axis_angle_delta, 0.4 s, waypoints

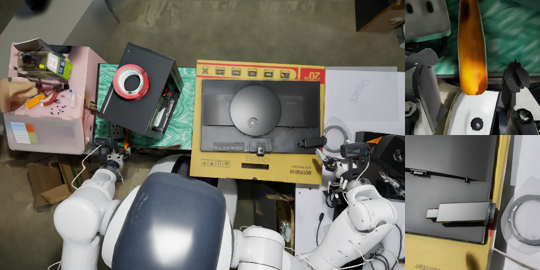R 357 -449 280, 74 31 -60, 38 -93 -2, 120. L 165 321 49, 68 4 -74, 20 -97 13, 47. Camera 236 -35 1182, 5 3 -100, 25 -97 -2

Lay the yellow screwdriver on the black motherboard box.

left position: 0.4 -0.4 -2.4; rotation: 0.89 0.20 0.41 3.6; gripper: 4.6
